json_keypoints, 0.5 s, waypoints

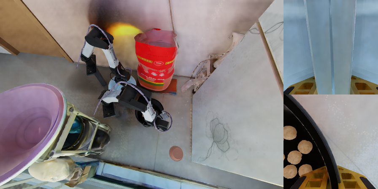R 277 -465 143, 34 2 -94, 13 -99 3, 5. L 161 -4 154, -1 1 -100, 63 -78 -2, 26. Camera 103 -595 1050, 17 41 -90, 88 -47 -5
{"right": {"points": [236.1, -467.3, 256.1, 275.6, -453.1, 143.0, 278.7, -477.5, 143.6]}, "left": {"points": [162.9, -5.4, 274.1, 175.8, -22.0, 153.7, 146.5, 13.9, 154.5]}}

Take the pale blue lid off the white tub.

{"right": {"points": [249.9, -457.2, 374.6, 294.9, -454.8, 262.9, 296.7, -474.6, 265.0]}, "left": {"points": [140.5, -2.9, 297.1, 144.8, -10.8, 177.0, 133.4, 5.6, 177.2]}}
